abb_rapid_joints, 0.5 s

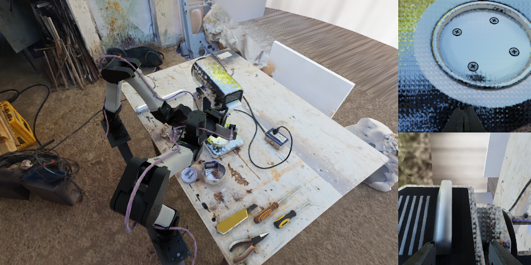R joints 34 76 38 34 16 90, 377 -114 279, 95 31 -7, -6 -4 -100, 36. L joints -45 112 50 22 -16 -14, 361 12 45, 71 -32 -62, -41 -91 0, 0. Camera -10 -547 841, 34 55 -76, 85 -53 0
T_ROB_R: MoveAbsJ [33.6,76.2,38.2,33.9,15.8,90.0], vmax, fine, tool0;
T_ROB_R: g_MoveTo 36.0;
T_ROB_L: MoveAbsJ [-45.4,112.0,49.6,22.0,-16.2,-13.7], vmax, fine, tool0;
T_ROB_L: g_MoveTo 0.0;

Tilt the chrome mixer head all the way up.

T_ROB_R: MoveAbsJ [32.3,84.4,45.5,37.6,16.1,90.0], vmax, fine, tool0;
T_ROB_R: g_MoveTo 36.4;
T_ROB_L: MoveAbsJ [-45.2,111.9,49.2,20.1,-16.0,-13.8], vmax, fine, tool0;
